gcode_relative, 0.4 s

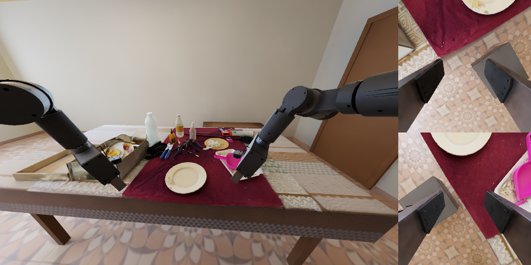R 467 -149 158, 19 28 -94, 83 -56 0, 57. L 429 289 160, 21 -15 -97, -58 -82 0, 57. Base. Head 0 23. Camera 134 1 470, 92 0 -39, -1 -100 0

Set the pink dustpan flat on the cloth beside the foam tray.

T1 G91 G1 X0.0 Y0.0 Z0.0 A0.0 B0.0 C0.0 S56.1
T2 G91 G1 X0.0 Y0.0 Z0.0 A0.0 B0.0 C0.0 S56.8
M100 (base) 17.2 -9.3 0.1
